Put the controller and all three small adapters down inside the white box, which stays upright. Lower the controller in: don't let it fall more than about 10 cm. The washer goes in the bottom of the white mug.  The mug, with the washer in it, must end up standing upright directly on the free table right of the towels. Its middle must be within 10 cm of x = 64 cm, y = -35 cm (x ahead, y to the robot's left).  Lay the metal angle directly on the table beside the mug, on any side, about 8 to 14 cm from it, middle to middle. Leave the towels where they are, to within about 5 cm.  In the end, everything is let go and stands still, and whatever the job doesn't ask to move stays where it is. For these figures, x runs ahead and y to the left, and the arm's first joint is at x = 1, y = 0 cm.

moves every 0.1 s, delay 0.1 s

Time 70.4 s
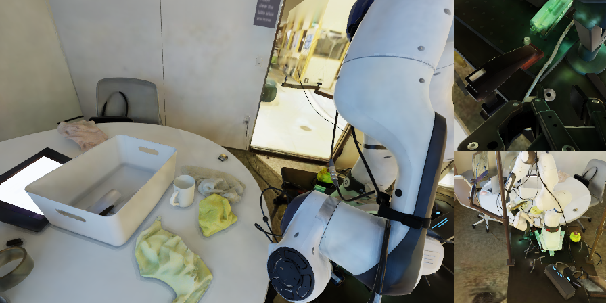C532 R587625324562563547560501420035e579479345

R499501507499496499500
R498501506499496499500
R496501504498497499500
R496501504498497499500
R495501503498497500500
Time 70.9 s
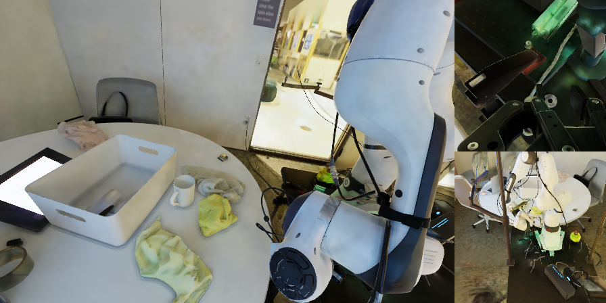C532 R588625325562562548561501420035e579479345

R496501503498497500500
R496500503
R498500502
hold
hold
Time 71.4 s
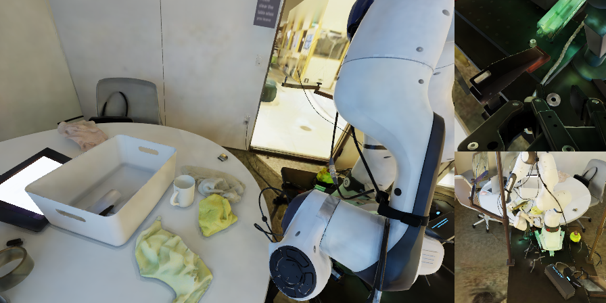C532 R587625326561563548563500422035e580479345

hold
hold
R504507500
R507512500501499500500
R508513500
R508515500
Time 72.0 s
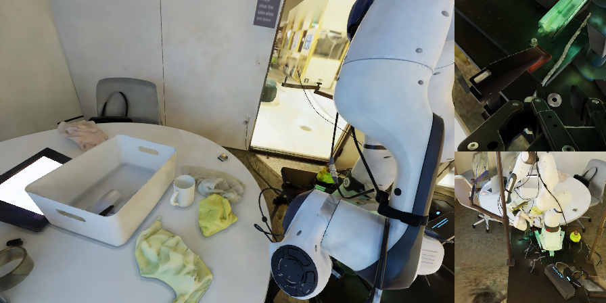C532 R588627327560564549563499423035e579479345

R507516500
R507516500
R506515500
R505515500
R504515500
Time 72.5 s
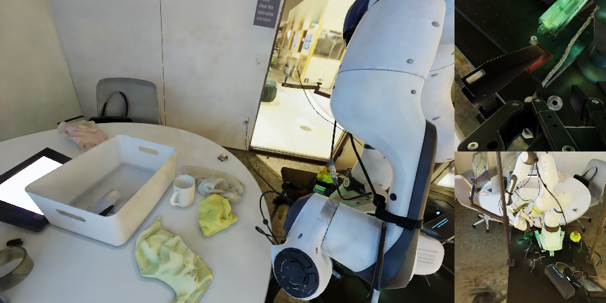C532 R590630328560564548564498423035e578481345

R504513500
R503512499
R503512499
R502510498
R502509498
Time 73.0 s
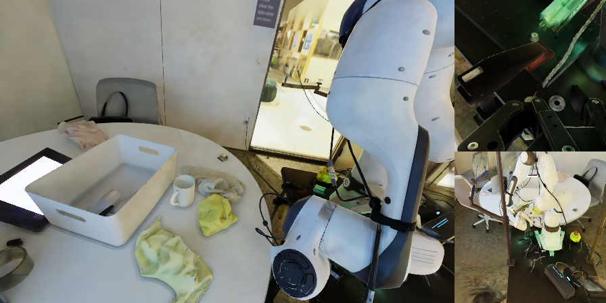C532 R590632328560564548564498423035e577482344

R502507498
R502507497
R501507497
R501507497
R501506497
R500505497
